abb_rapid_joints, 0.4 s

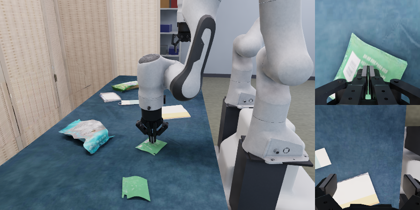R joints 1 -40 -1 -153 0 112 45, 330 -246 297, -2 1 -100, -100 -1 2, 85. L joints 1 13 3 -149 -25 159 73, 424 282 29, 0 -14 -99, -100 -1 0, 1. Camera 296 1005 469, 14 -92 -38, -99 -15 0
T_ROB_R: MoveAbsJ [0.9,-39.5,-0.7,-153.1,0.2,112.3,44.6], vmax, fine, tool0;
T_ROB_R: g_MoveTo 85.0;
T_ROB_L: MoveAbsJ [1.0,12.6,3.4,-149.2,-25.4,159.3,72.7], vmax, fine, tool0;
T_ROB_L: g_MoveTo 1.4;

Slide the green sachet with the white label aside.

T_ROB_L: MoveAbsJ [0.8,12.7,4.8,-149.1,-23.8,158.0,72.4], vmax, fine, tool0;
T_ROB_L: g_MoveTo 0.0;
